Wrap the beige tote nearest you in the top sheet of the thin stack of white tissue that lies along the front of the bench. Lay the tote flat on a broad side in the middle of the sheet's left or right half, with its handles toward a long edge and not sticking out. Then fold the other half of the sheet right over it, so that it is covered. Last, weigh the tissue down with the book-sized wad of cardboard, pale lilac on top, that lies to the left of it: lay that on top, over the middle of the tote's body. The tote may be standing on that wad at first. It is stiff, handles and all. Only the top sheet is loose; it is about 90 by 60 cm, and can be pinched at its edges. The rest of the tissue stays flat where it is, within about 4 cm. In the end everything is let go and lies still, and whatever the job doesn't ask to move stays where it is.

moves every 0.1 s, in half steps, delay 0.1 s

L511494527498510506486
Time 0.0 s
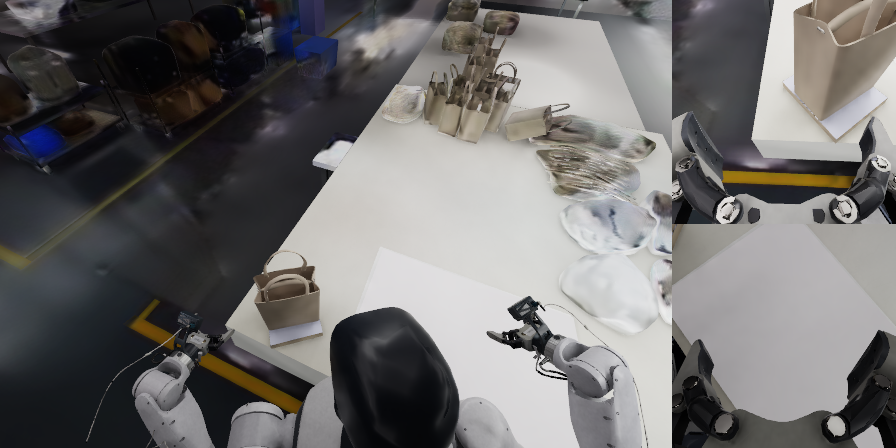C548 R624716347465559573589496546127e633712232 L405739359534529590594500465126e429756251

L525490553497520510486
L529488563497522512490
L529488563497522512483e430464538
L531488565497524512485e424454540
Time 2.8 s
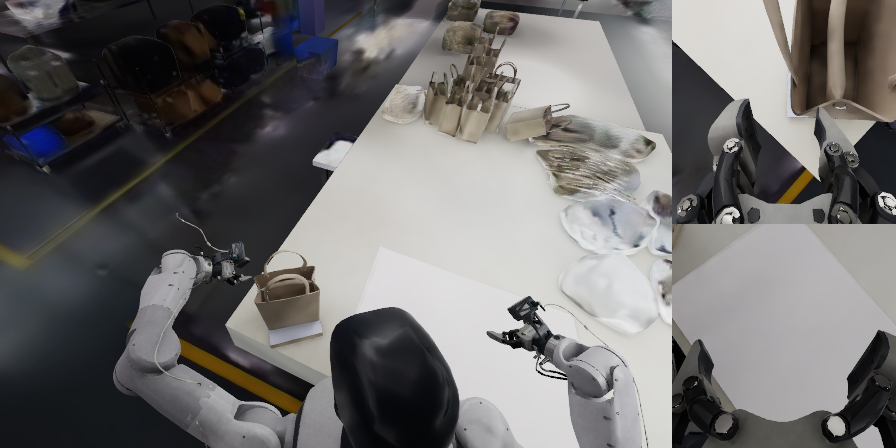C548 R624716347465559573589496546127e633712232 L425731400568563538531521407051e401667304

hold
hold
hold
hold
L518524507494500502486
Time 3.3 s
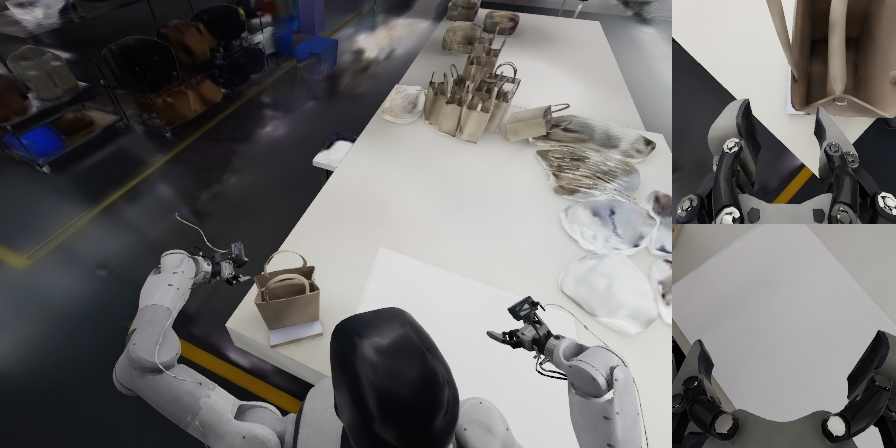C548 R624716347465559573589496546127e633712232 L424731400568563538532521408051e402667305

L535544512486500505486
L537546510486502507492
L528540509492502504494
L523534511496500502495e528494533
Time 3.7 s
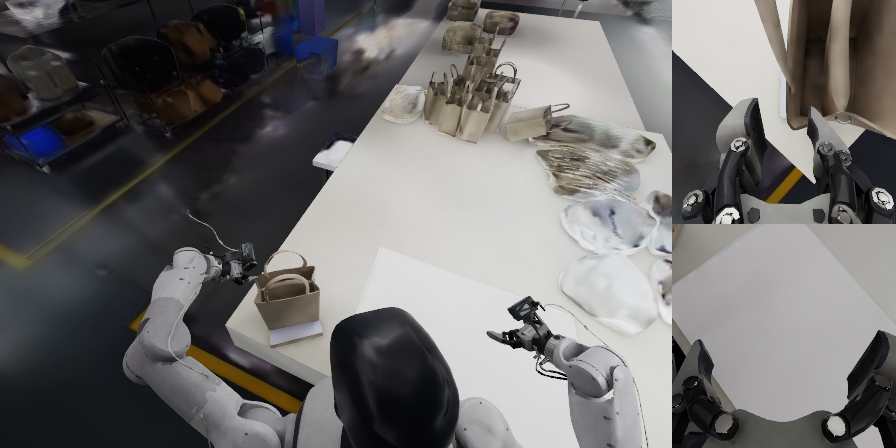C548 R624716347465559573589496546127e633712232 L430738402566568533531516406037e405666310

L520530509e530492531
L514526505
L512522503
L512518503
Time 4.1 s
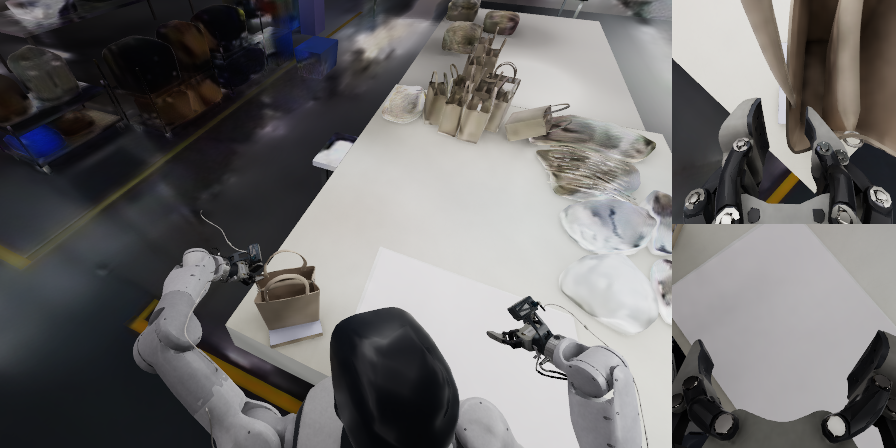C548 R624716347465559573589496546127e633712232 L434743404565568533531515406033e409666315

L510514503
L510512503e519496517
L508508504e521492517
L504510500
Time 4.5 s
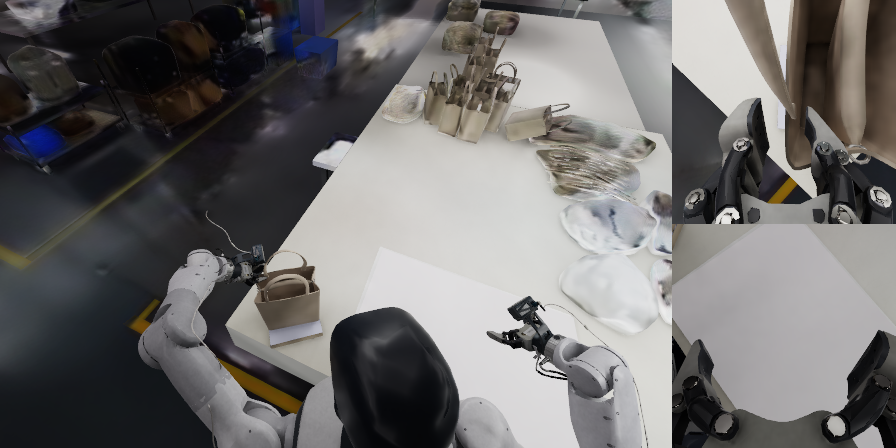C548 R624716347465559573589496546127e633712232 L436745405566568532531515406033e411666317

L504508504
L508510504
L506508502500500500467
L506508498498502500467e510498507
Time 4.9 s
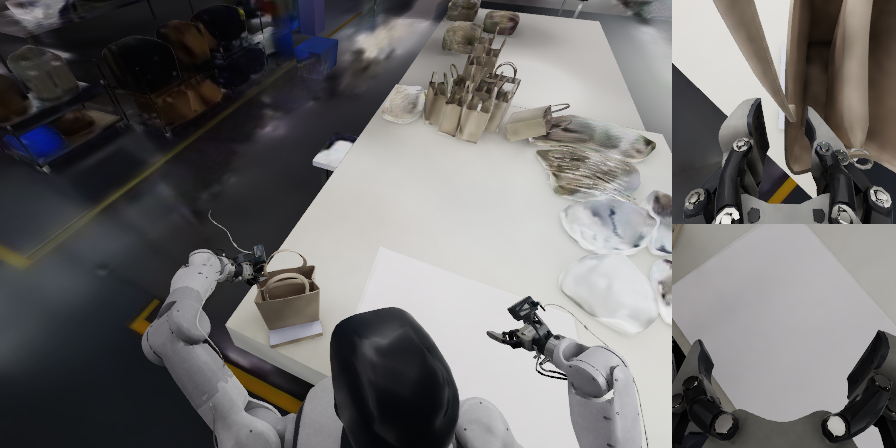C548 R624716347465559573589496546127e633712232 L436746406565568533532515406027e413665318

L506508498498502500481e508498508
L500508498498500502490
L500508496498500500491
L500506496498500500491
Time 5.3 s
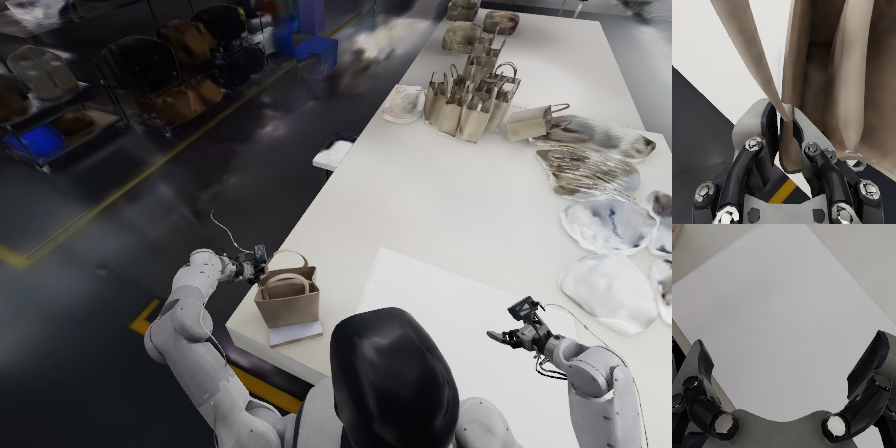C548 R624716347465559573589496546127e633712232 L437746406566568532531515406011e414665319

L500506496
L500506496
L500506496
L500506496
L500506496
L500506496
L500506496
L500506496
L500506496
L500506496
L500506496
L500506496
L500506496
L500482496502500502491
L500456496504500502491
L498436502508500502491
L502424508510500500491
